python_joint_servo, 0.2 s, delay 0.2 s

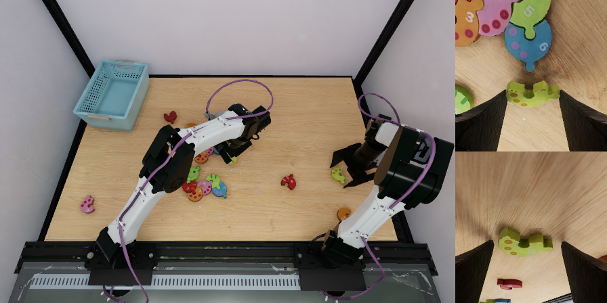R joints -25 108 62 -45 0 45, 271 -404 14, 0 0 -100, -94 -34 0, 81. L joints -48 139 118 -69 -24 -90, 343 -18 34, 31 29 -91, 67 -74 -1, 61. Camera -119 -3 849, 50 0 -86, 0 -100 0
right.servo_j([-0.433, 1.877, 1.089, -0.794, 0.003, 0.784])
right.gripper.move(0.081)
left.servo_j([-0.839, 2.433, 2.068, -1.210, -0.417, -1.565])
left.gripper.move(0.061)

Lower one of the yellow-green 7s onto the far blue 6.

right.gripper.move(0.082)
left.servo_j([-0.839, 2.422, 2.051, -1.193, -0.458, -1.566])
left.gripper.move(0.048)
